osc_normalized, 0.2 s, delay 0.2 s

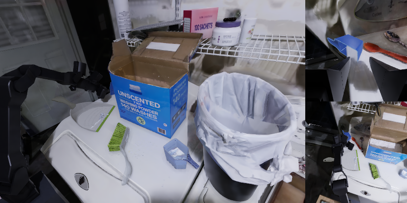R 531 211 58, 79 -4 -61, -15 -98 -13, 38. Camera 106 -514 487, 63 54 -57, 61 -79 -7

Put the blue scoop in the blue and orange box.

[0.078, -0.007, -0.055, -0.003, -0.012, -0.016, 0.23]
